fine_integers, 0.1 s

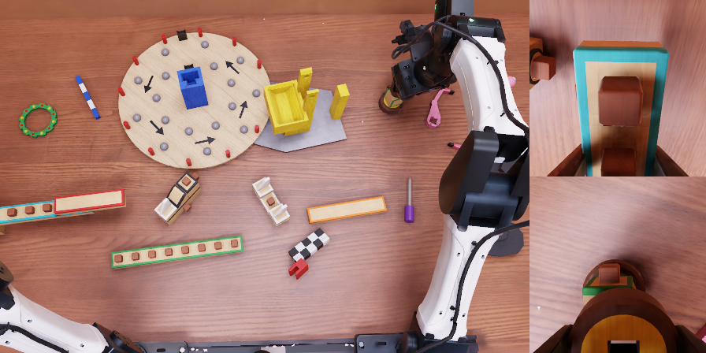R 514 -293 86, 22 11 -97, 28 -96 -4, 51. L 262 526 75, -2 -2 -100, 99 11 -2, 31. Camera 48 24 895, 32 -2 -95, -3 -100 1
51359,-29299,8578,-30162,-4303,-3528,5109,26186,52638,7493,20960,23393,-390,3115

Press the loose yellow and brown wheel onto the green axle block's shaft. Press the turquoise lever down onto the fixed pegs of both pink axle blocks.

51443,-29008,9976,-30334,-4347,-3828,4428,26175,52624,7475,20960,23393,-390,2422
